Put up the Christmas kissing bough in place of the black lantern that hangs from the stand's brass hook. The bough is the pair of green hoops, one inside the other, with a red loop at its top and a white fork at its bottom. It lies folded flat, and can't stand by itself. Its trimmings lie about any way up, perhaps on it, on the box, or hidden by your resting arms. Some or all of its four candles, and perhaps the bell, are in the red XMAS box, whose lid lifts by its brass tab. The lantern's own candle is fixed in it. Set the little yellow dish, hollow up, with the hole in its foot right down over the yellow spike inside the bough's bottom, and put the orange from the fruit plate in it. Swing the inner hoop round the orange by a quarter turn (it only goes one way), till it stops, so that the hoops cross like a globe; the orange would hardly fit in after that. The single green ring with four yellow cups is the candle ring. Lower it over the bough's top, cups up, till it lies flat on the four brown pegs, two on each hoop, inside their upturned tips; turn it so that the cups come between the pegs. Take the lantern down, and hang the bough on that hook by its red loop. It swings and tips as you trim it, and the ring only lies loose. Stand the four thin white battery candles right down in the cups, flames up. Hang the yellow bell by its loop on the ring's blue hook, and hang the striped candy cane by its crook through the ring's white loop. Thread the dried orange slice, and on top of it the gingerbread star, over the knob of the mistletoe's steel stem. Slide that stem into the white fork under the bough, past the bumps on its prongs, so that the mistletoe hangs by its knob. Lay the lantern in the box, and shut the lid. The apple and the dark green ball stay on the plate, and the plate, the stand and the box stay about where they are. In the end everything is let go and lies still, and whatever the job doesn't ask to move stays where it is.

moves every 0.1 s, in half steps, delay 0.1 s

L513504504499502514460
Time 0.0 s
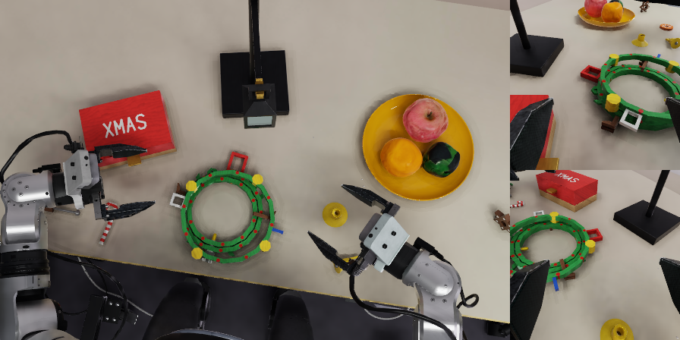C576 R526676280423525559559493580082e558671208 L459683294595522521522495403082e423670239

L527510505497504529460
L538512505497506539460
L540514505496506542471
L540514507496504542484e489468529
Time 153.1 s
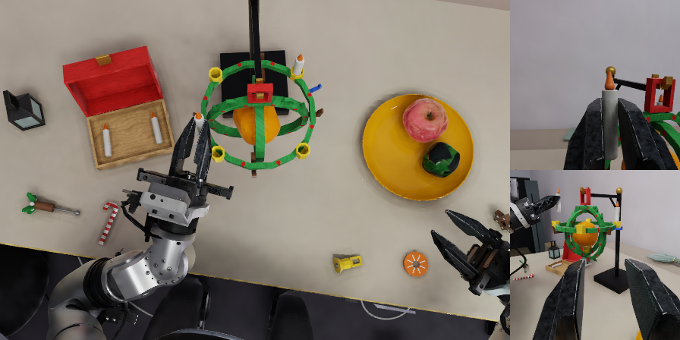C576 R559652273423474559561500579030e564664210 L485636300524459588596498473010e437677248

L513500481509502502491
L511500484506500501491
L512502486504500501491
Re507486495 L512502486506500501491
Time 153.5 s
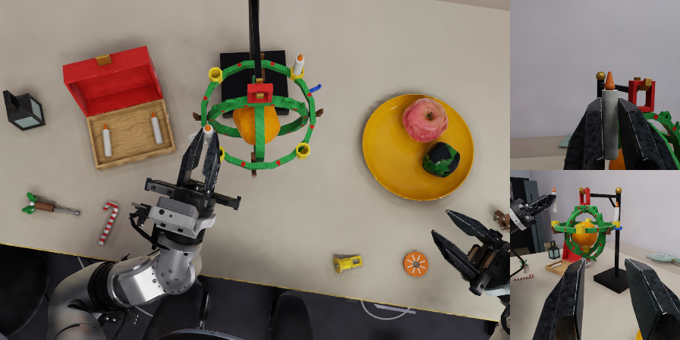C576 R559652273424475559561500579030e564663210 L487635297525455586596499472010e438677247

Re507486495 L512502486507502503491
L507502493
L504504497
L500506500
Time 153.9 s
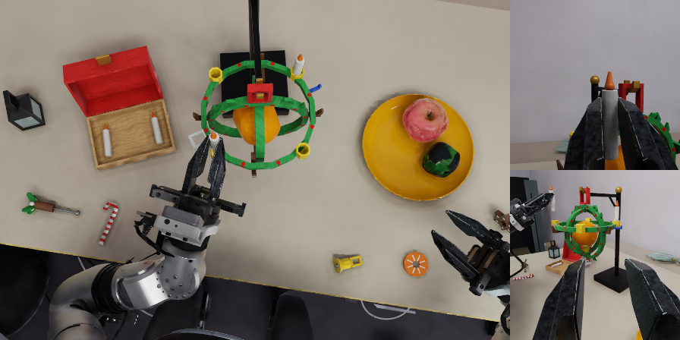C576 R559653273424475559561501579030e565662209 L489635295526453584596500471010e438677247

L500506500
L500504502
L500504502
L500504502
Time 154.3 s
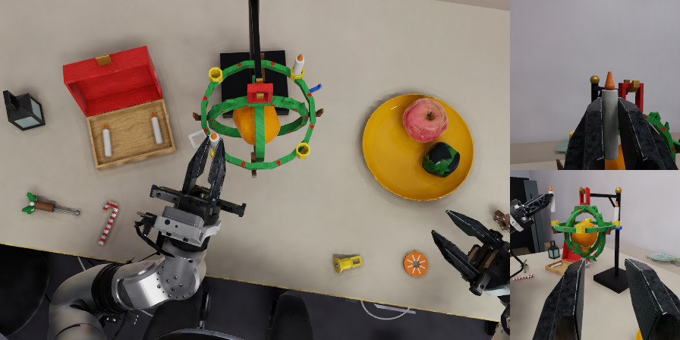C576 R559652273424475559561500579030e565662209 L489635295526453584596501471010e438677247

hold
hold
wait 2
L500508502500500502491
L501514504501502506491
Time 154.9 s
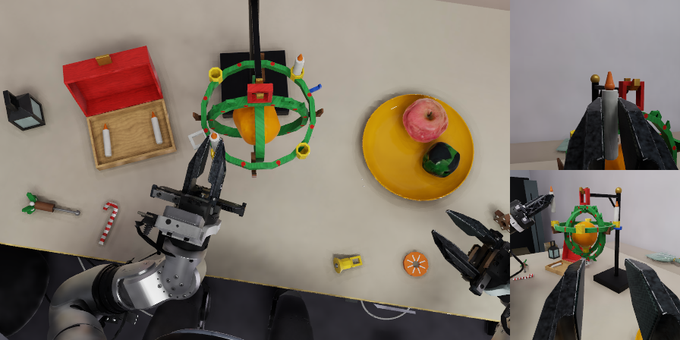C576 R559652273424475559561500579030e565662209 L489637296527453584596502471010e437677246

L499522504
L498524502
L500516500
L502510502
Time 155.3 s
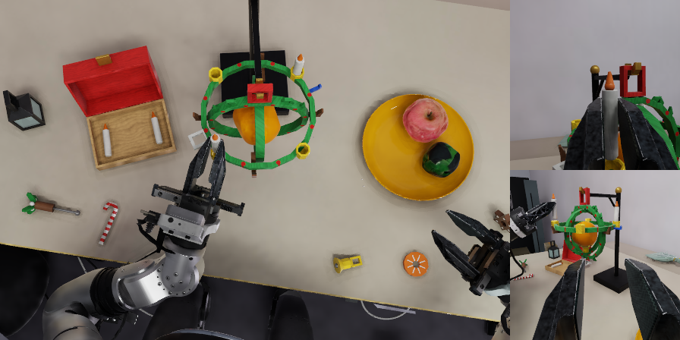C576 R559653273424475559561500579030e565662209 L489640296528454584595504470010e436678244

L502508502
L502512502
L502512500
L500512500
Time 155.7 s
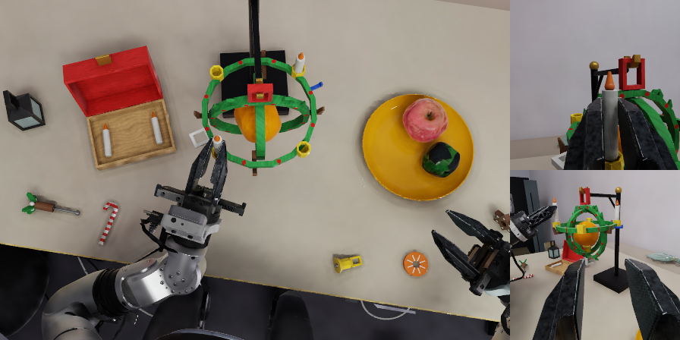C576 R559653273424475560561500579030e565662209 L489642297528454584595504471010e436678243

L498512498
L498512498
L500506498
hold
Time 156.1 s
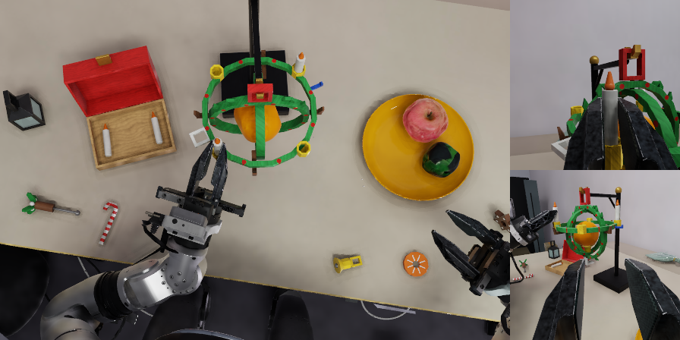C576 R559653273424475560561500579030e565662209 L489645297528454584595504471010e435678242

hold
hold
L498498498500500500514
L498498498500500500513
L500498498500500500510
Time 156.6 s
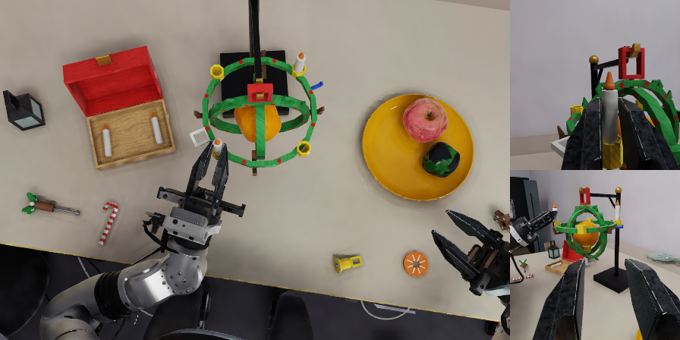C576 R559653273424475560561500579030e565662209 L489645296528453584595504470021e435678242

hold
hold
hold
L492508477
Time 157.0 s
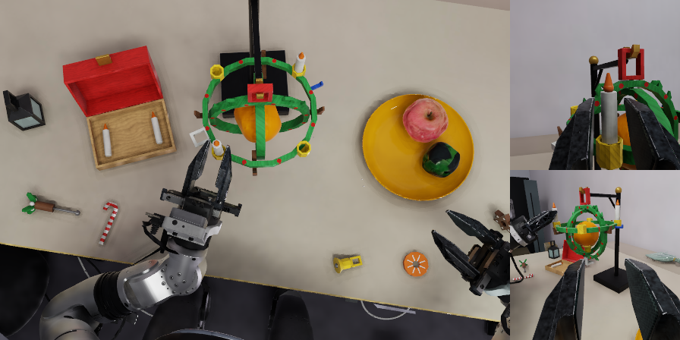C576 R559653273424475560561500579030e565662209 L489645296528453584595504470022e434678241

L483516452
L467532453492498500507
L456540470484498501507
L449550487476498502500
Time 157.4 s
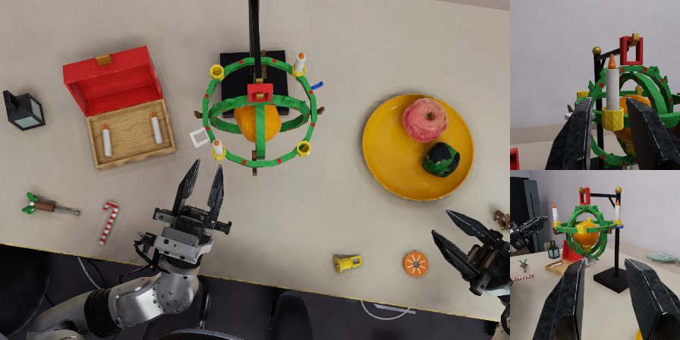C576 R559653273424475560561500579030e565662209 L484651290528459587596505472028e429676234

L445554498472496501500
L448550504471496499500
L447552508470496502500
L445556510468494502500
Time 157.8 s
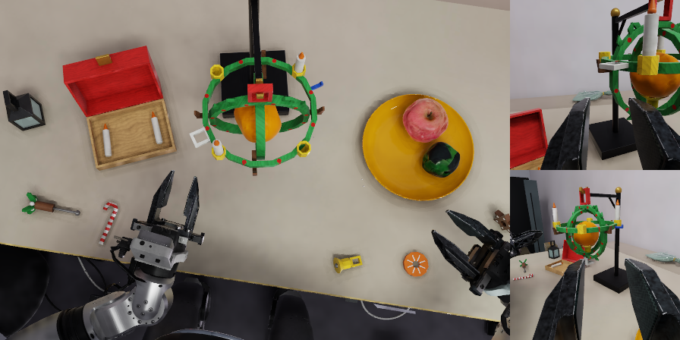C576 R559653273424475560561500579030e565662209 L474661290526476593596503474028e421670228

L451550511472494501500
L450552518472492501500
L447554522468492504500
L453548519472492503500
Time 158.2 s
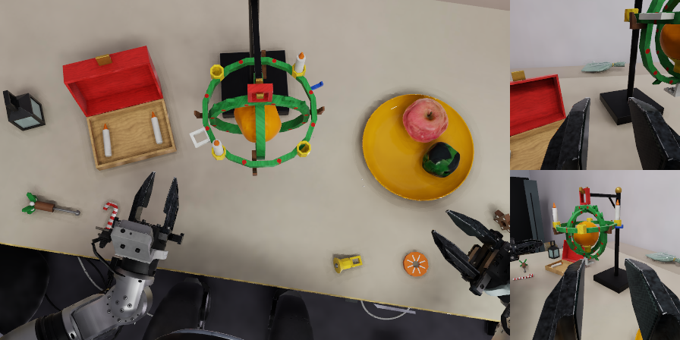C576 R559653273424475560561500579030e565662209 L465671292523494597597501477028e416664225

L452548527470490504500
L450552536468488504500
L455546533471488506500
L459544540468486504500
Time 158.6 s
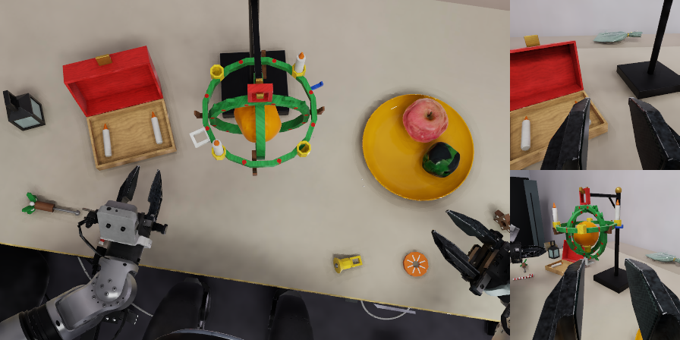C576 R559653273424475560561500579030e565662209 L458679297518512598598500482028e414660228

L459544551466486504500
L463538544470488504500
L463540544466486502500
L465540549462484503500
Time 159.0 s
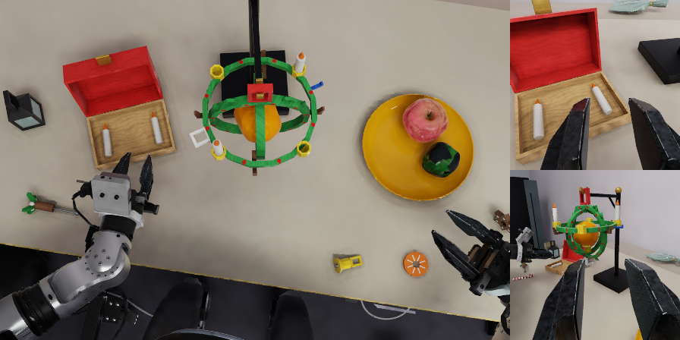C576 R559653273424475560561500579030e565662209 L453685306511531594599498489028e415658235

L463538552458482502500
L459540542453482501500
L459536528451482501500
L457532522451482499500
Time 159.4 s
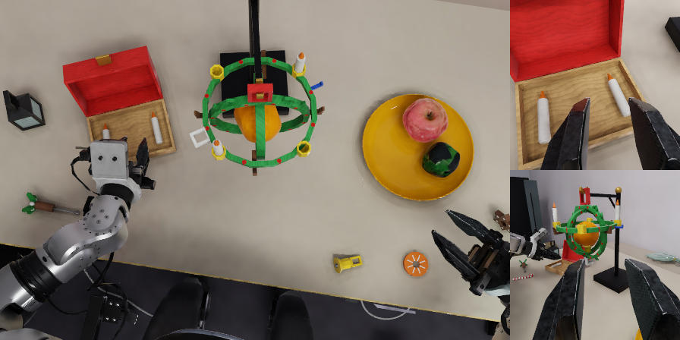C576 R559653273424475560561500579030e565662209 L450690312505552585600497496028e416657242

L458528512453484499500
L457526508453484499500
L455522500451484499500e517494535
L457516500453484499500e521498537
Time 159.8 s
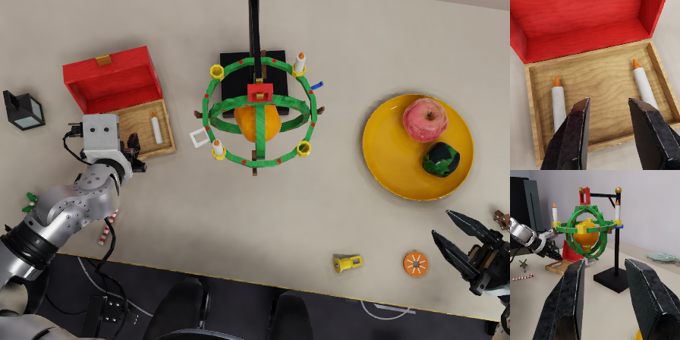C576 R559653273424475560561500579030e565662209 L444695314499573568600497504028e419655249

L458510496455486498500
L461498497463488499500
L468498494469488496500
L470494491465488496500
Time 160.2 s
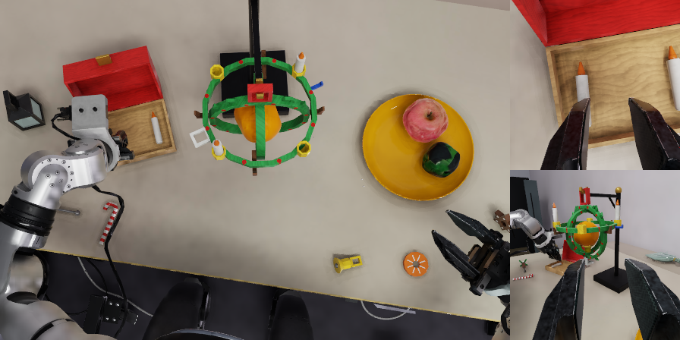C576 R559653273424475560561500579030e565662209 L439696313495588546599500511028e425654257

L464480495461486497500
L472486493471490497500
L477496488486494499500
L493502493
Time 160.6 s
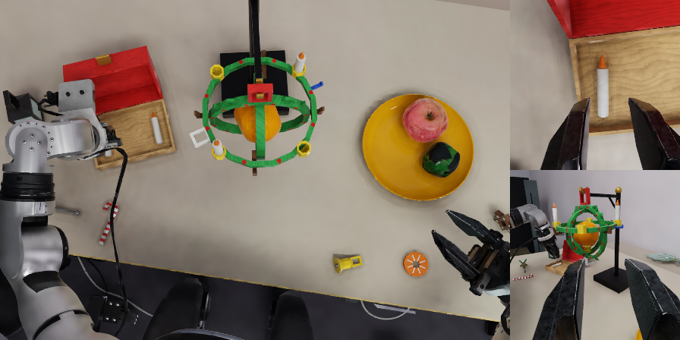C576 R559653273424475560561500579030e565662209 L435695313493594533599502516028e429653262

L500494502
L503494504
L501492504
L501494504
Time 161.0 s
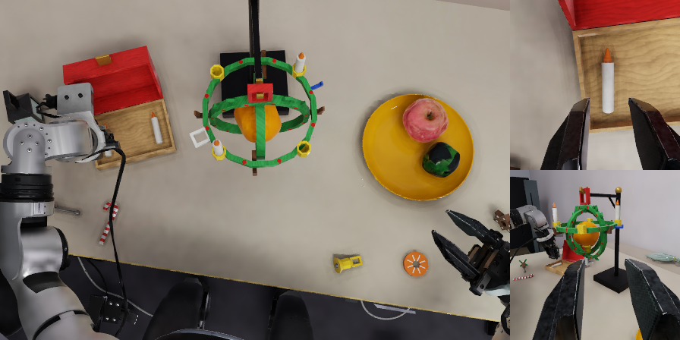C576 R559653273424475560561500579030e565662209 L435695312494594533599501516028e429653262

L500496502
hold
hold
hold
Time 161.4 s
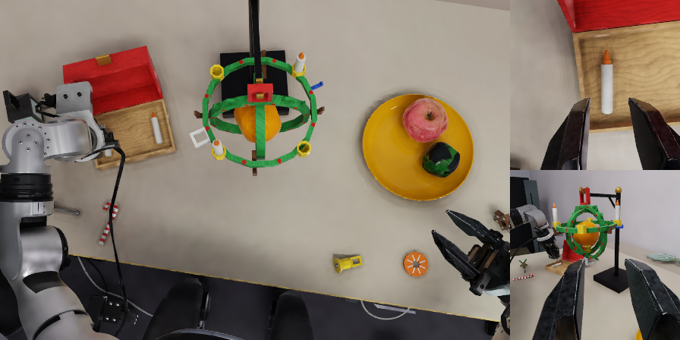C576 R559653273424475560561500579030e565662209 L435694313494594533599501516028e429653262

hold
L499516506
L498528513500498500500
L490536514
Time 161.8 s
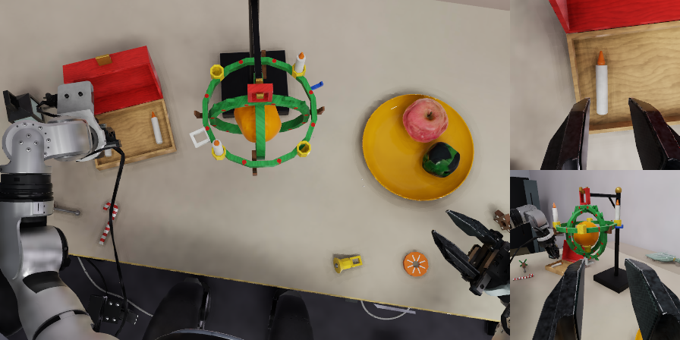C576 R559653273424475560561500579030e565662209 L435696314496594534599499516028e429653262

L494534511
L493530507
L495524507
L497518507
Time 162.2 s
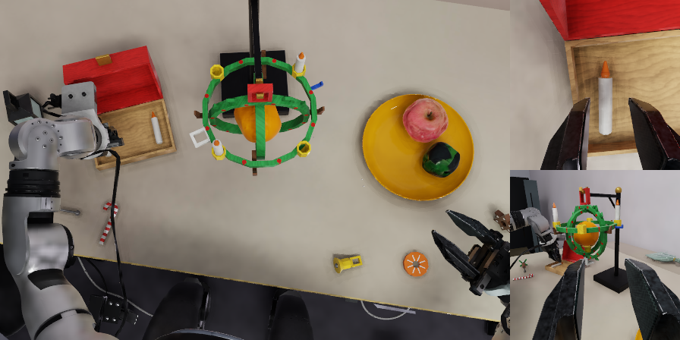C576 R559653273424475560561500579030e565662209 L435701315495594533599499517028e431653263

L497518505
L497518505
L497520505
L499514504
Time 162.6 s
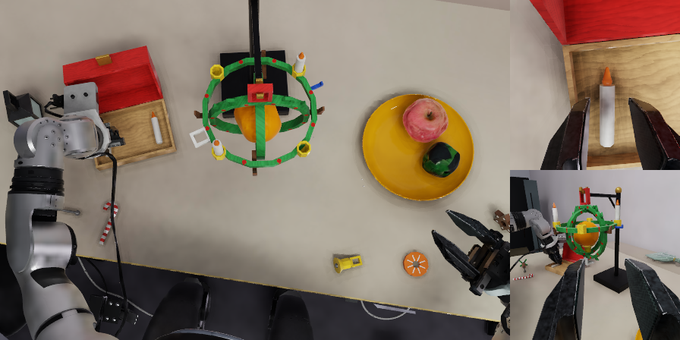C576 R559653273424475560561500579030e565662209 L434703316495594533599499517028e432653264

L498510502498500502472
L498504500498500502472
L498504500498500502486
L500504500498500502491
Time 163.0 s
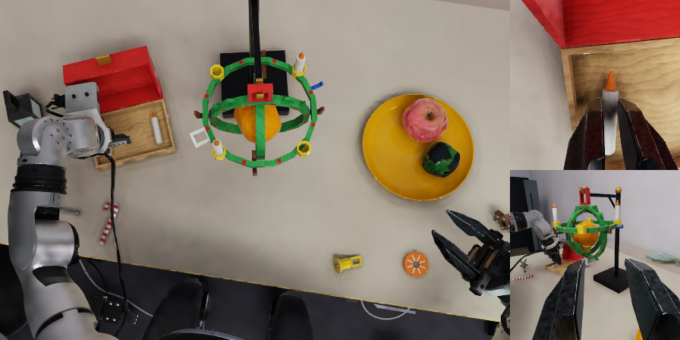C576 R559653273424475560561500579030e565662209 L434704317495594533598499517010e432653265

L500504500498500502491
L500504498498500502491
L500504498
hold
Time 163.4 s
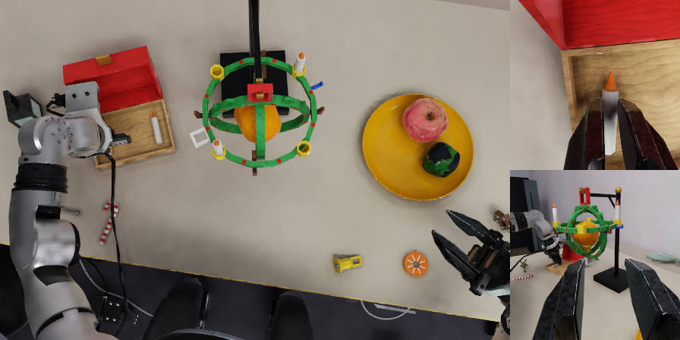C576 R559653273424475560561500579030e565662209 L434704317494594533599500517010e432653265

hold
L500504498
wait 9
L500474498502500500491
L500444498502502498491
L509440504514512487491
L508446513527520481491
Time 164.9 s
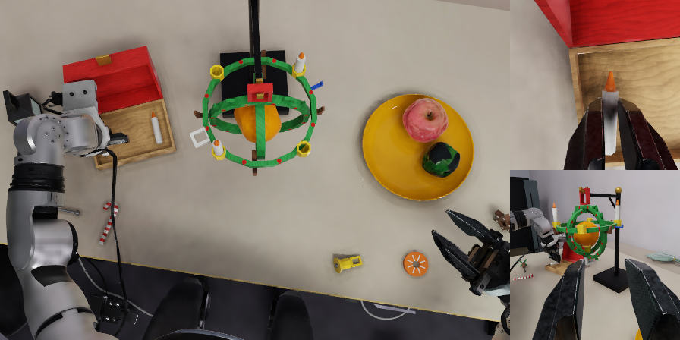C576 R559653273424475560561500579030e565662209 L434698316496593536599498515010e429652262

L515458515536526477491
L521456523540526476491
L521452525541524478491
L525446524541526478491
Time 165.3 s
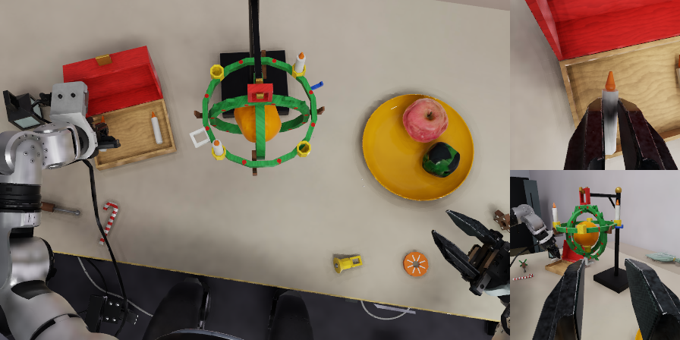C576 R559653273424475560561500579030e565662209 L436695318513586550599485500010e424652257

L527436523543524478491
L531430523543524480491
L539420521543524478491
L543414520543524480491
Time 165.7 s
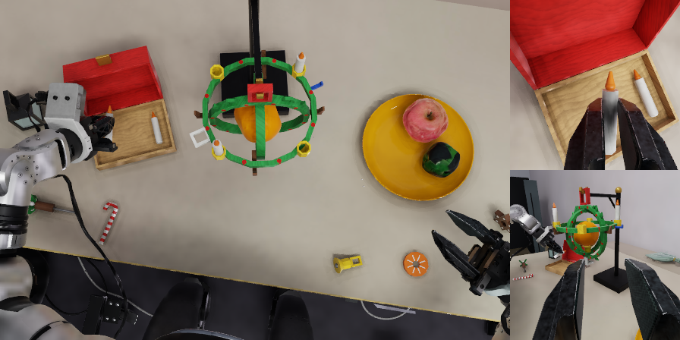C576 R559653273424475560561500579030e565662209 L443686320534568565594473479010e419652252

L548404519543524478491
L550396519543522480491
L552392515541522480491
L555392512541522480491
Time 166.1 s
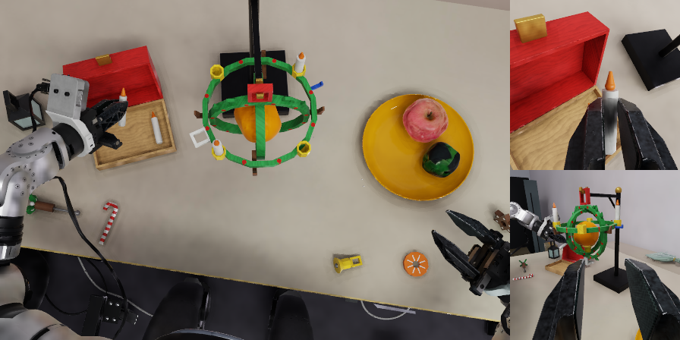C576 R559653273424475560561500579030e565662209 L451673323550550571587468462010e418652250

L555392510541524480491
L557392510543524480491
L554400508541524480491
L552404506539524480491
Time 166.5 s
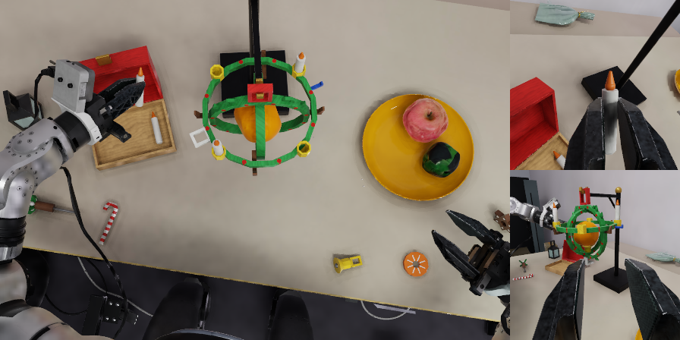C576 R559653273424475560561500579030e565662209 L463655324567524570574469440010e420652252

L548412505539524480491
L543424504537524481491
L541434502537524481491
L537440501537524483491
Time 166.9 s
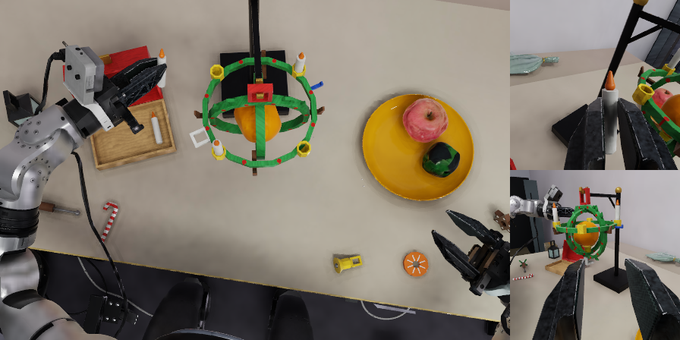C576 R559653273424475560561500579030e565662209 L473644325580501561559476423010e424654256

L535450500537524483491
L534454498539524482491
L534464498537524483491
L532470496534520483491
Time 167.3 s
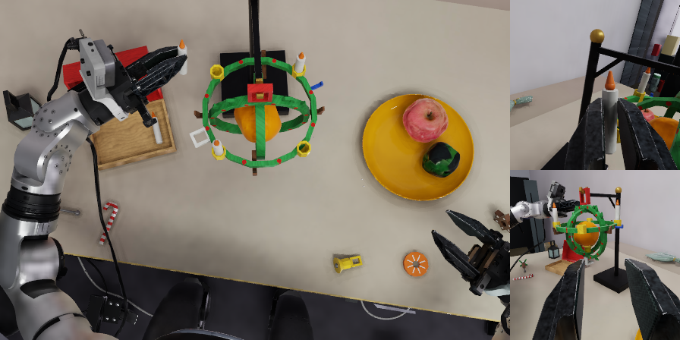C576 R559653273424475560561500579030e565662209 L480639325587483547545485412010e428656260

L522478498526514487491
L518482497521510492491
L515484495517510493491
L515486495515508493491
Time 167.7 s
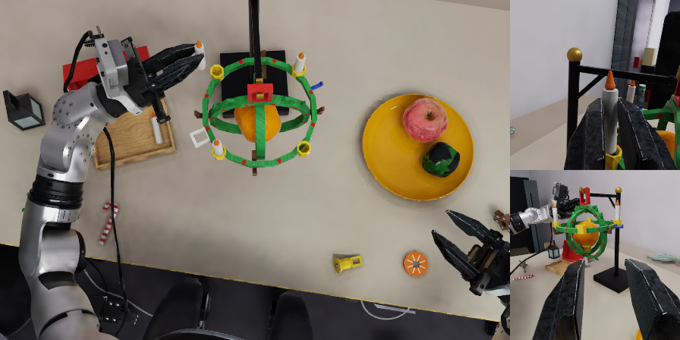C576 R559653273424475560561500579030e565662209 L485638324589472536536494407010e434658263

L513486495513508493491
L511486496513506493491
L511486496513506493491
L511486496513506493491
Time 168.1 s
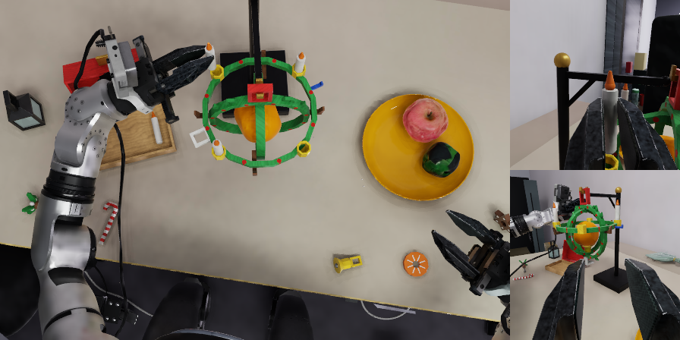C576 R559653273424475560561500579030e565662209 L488638323589467530532498405010e437659265

L506486497509504496491
L500486500506502497491
L498486498
L498484498
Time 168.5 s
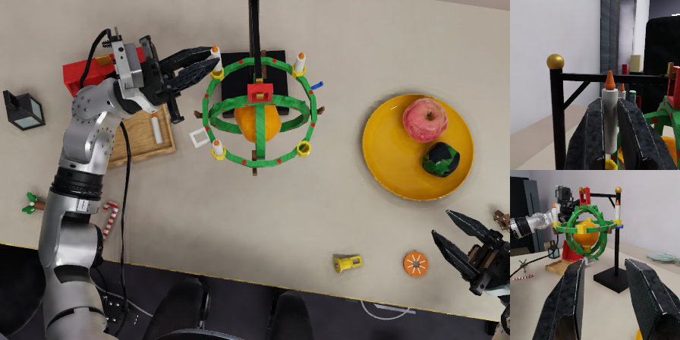C576 R559653273424475560561500579030e565662209 L488638323590467529530499405010e438659265

L498486498
L498486498
L498486498
L498490498
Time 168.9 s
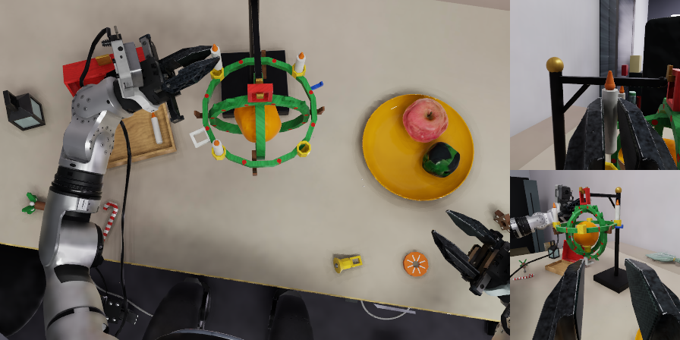C576 R559653273424475560561500579030e565662209 L489637323590466528530500405010e438659265

L498492498
L498494500
hold
hold
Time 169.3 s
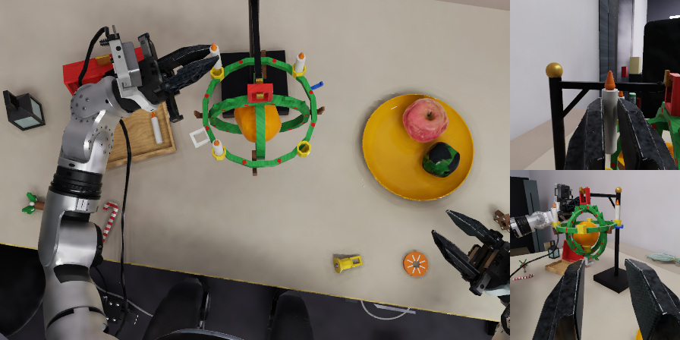C576 R559653273424475560561500579030e565662209 L488636323590465528530501405010e438659265

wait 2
L498508500503498504491
L496516501505498505491
L498526500505498505491
L500534502
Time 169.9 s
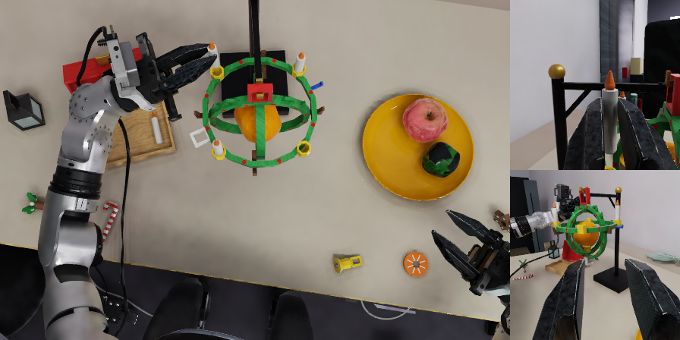C576 R559653273424475560561500579030e565662209 L487637323589465528531503405010e438659265

L504528499
L506522497
L507520495
L507522497
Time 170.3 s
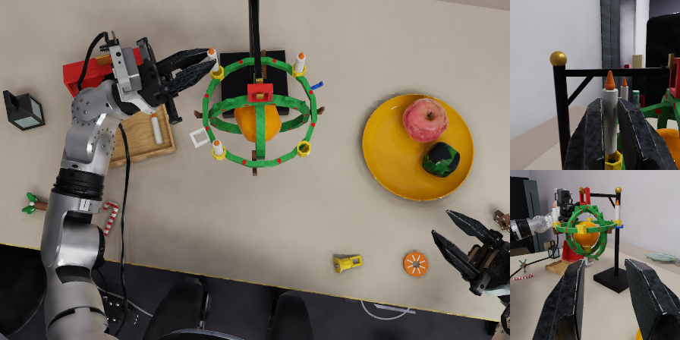C576 R559653273424475560561500579030e565662209 L487640323589465529532503405010e439660265

L507520497
L504522499
L504524499
L504524499
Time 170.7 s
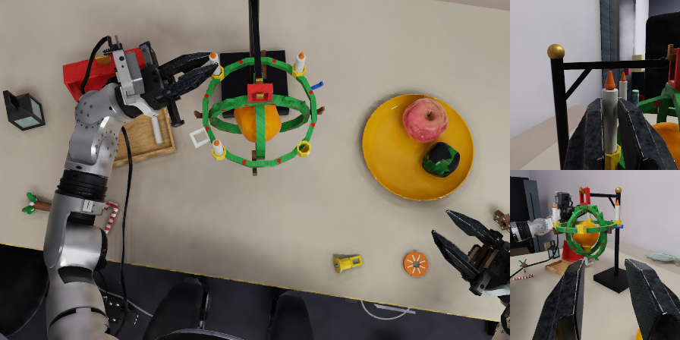C576 R559653273424475560561500579030e565662209 L488643323589465528531503405010e440661265

L504520499
L504514499
L504510497
L504508497
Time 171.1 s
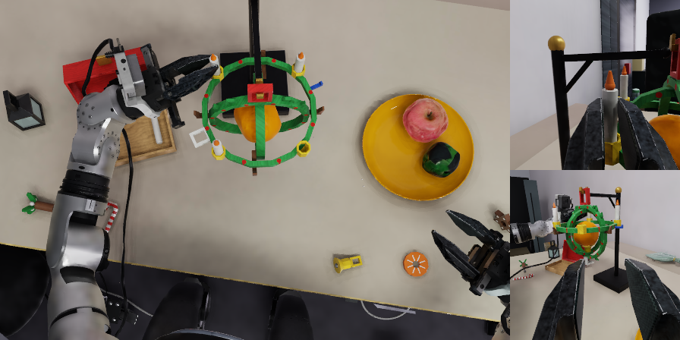C576 R559653273424475560561500579030e565662209 L488644324589465529532503405010e440662265

L506508497
L506508497
L504506497
L502504498
hold
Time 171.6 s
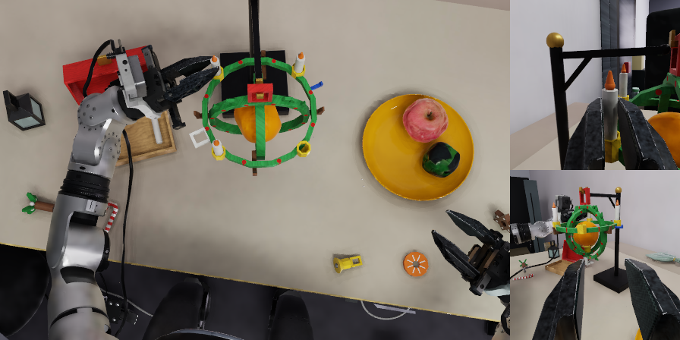C576 R559653273424475560561500579030e565662209 L488645323590466528531504405010e440662264

hold
hold
L502500500500500500514
L502500500500500500513
L500500500500500500510
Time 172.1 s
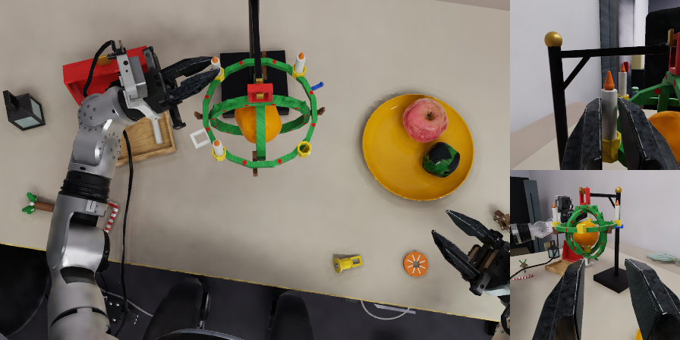C576 R559653273424475560561500579030e565662209 L488645323590466528531504405021e440662264

hold
hold
hold
L475504495
L448508485
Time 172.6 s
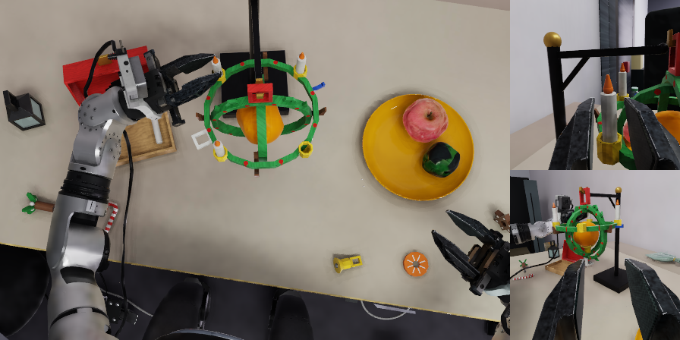C576 R559653273424475560561500579030e565662209 L487646323590467528531504405022e438662263

L443514488491492504500
L454514494483486505500
L470524502474480511500
L474528505470476512500
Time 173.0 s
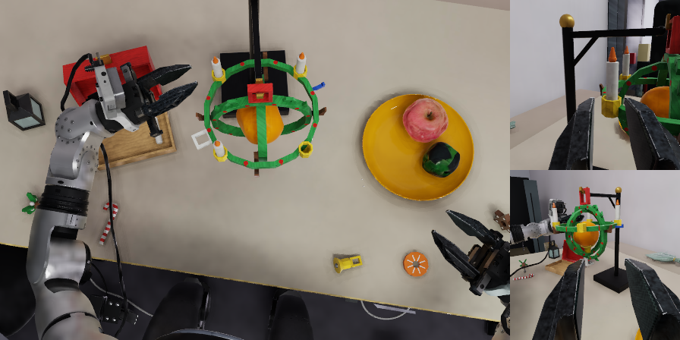C576 R559653273424475560561500579030e565662209 L478651322589476538538497408022e432663258

L477528506470474514500
L479530506470474514500
L477532506468474514500
L474534505468474514500
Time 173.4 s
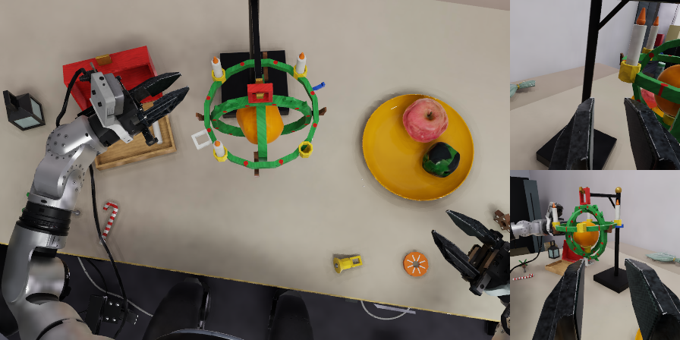C576 R559653273424475560561500579030e565662209 L474658323583494555554485417022e425662253

L474536505468474514500
L474536505468472514500
L472542503468472514500
L472546501466472515500
